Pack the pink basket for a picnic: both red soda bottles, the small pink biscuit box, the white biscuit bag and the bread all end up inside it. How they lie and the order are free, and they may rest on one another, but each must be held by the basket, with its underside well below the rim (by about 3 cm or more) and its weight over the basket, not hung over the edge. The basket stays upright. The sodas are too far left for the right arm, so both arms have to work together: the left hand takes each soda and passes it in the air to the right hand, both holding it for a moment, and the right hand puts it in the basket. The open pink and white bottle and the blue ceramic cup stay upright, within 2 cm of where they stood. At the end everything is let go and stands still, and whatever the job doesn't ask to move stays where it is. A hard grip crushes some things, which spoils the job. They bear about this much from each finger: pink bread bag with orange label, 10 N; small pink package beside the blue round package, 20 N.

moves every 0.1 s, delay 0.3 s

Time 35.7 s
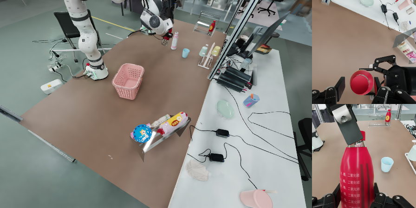C555 R530642536535557574590500457057e397557486 L536623545514575435464443426061e497557699

L499495507500500500506
L499493506
L498489509
L497491510
L498495507
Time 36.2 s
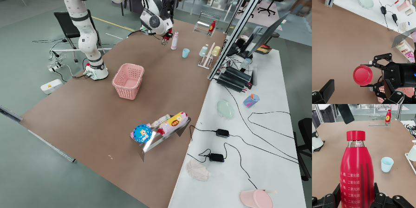C555 R530642536535557574590500457057e397557486 L534616551515575435465443426089e494555706

L499495505
L499495506
L499494506
L499495506
L499498504
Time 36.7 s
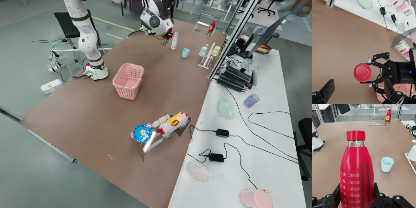C555 R530642536535557574590500457057e397557486 L534612554515575435465443426089e492555710

L499500502
hold
hold
hold
R498501495499500500490e498500499
